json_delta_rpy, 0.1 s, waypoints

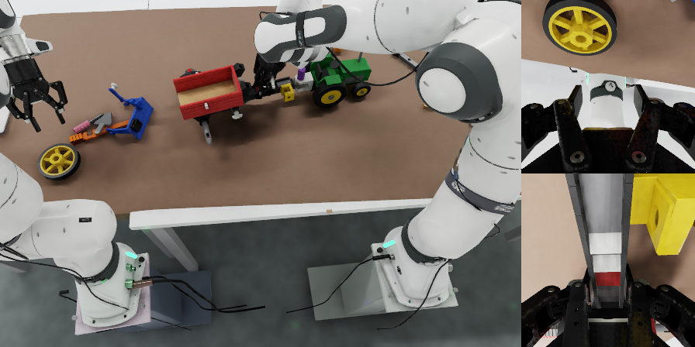R 459 -15 69, -7 33 -94, -98 -20 0, 34. L 317 532 142, -64 -23 -73, 34 -94 0, 59. Camera -235 17 914, 44 -3 -90, -6 -100 0

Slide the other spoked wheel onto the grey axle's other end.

{"right": {"position": {"x": 0.5, "y": -0.4, "z": 0.6}, "rotation": {"roll": -0.5, "pitch": -0.2, "yaw": 0.1}, "grip": 0.01}, "left": {"position": {"x": -15.8, "y": 23.5, "z": -29.5}, "rotation": {"roll": -1.6, "pitch": 4.8, "yaw": -0.8}}}
